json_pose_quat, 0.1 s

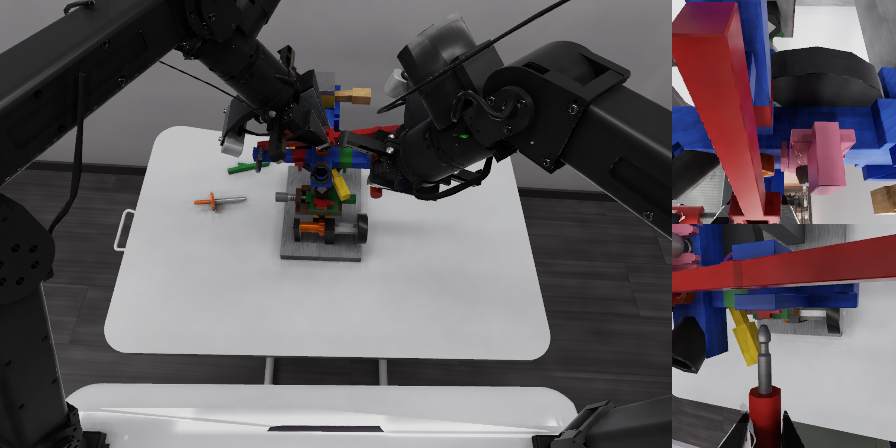R 301 -63 263, 28 37 -89, -2 -92 -39, 14. L 371 6 261, 0 -59 -81, 100 -2 1, 21. Camera 0 -1 700, 48 -2 -88, 1 -100 3
{"right": {"position": [0.301, -0.063, 0.263], "rotation": [0.195, -0.970, 0.037, -0.138], "gripper": 0.014}, "left": {"position": [0.371, 0.006, 0.261], "rotation": [0.221, 0.679, 0.665, -0.218], "gripper": 0.021}}

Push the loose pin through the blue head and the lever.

{"right": {"rotation": [0.195, -0.970, 0.037, -0.139], "gripper": 0.000}, "left": {"position": [0.370, 0.006, 0.265], "rotation": [0.220, 0.680, 0.666, -0.211], "gripper": 0.000}}
